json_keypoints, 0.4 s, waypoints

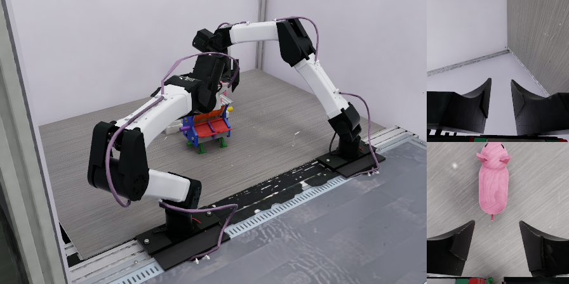R 508 -190 84, 46 -40 -79, -62 -78 4, 76. L 210 234 254, 93 -6 -36, -36 9 -93, 35. Camera -726 720 745, 71 -50 -50, -58 -82 0
{"right": {"points": [452.9, -141.4, 179.4, 538.0, -151.8, 82.6, 478.2, -227.2, 86.1]}, "left": {"points": [98.2, 240.4, 297.3, 200.2, 236.0, 228.4, 219.7, 231.2, 279.5]}}

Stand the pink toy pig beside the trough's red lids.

{"right": {"points": [461.2, -141.9, 183.1, 553.9, -158.6, 94.4, 490.7, -232.1, 95.1]}, "left": {"points": [98.3, 240.2, 297.1, 200.2, 235.7, 228.2, 219.8, 231.0, 279.6]}}
